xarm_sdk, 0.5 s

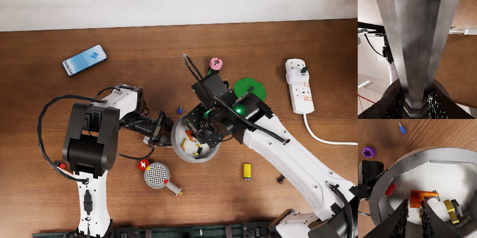R 271 -13 190, 15 40 -90, -72 -58 -38, 15. L 271 14 104, -37 -91 -16, 93 -38 0, 30. Camera 33 24 906, 35 0 -94, -4 -100 -1
right.set_servo_cartesian([271.3, -12.7, 190.5, -157.3, 11.4, -46.2])
right.set_gripper_position(137)
left.set_servo_cartesian([271.1, 14.0, 104.2, 179.4, 80.8, 67.3])
left.set_gripper_position(271)

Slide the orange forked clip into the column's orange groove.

right.set_servo_cartesian([272.4, -11.6, 193.2, -156.8, 11.5, -46.1])
right.set_gripper_position(422)
left.set_gripper_position(141)
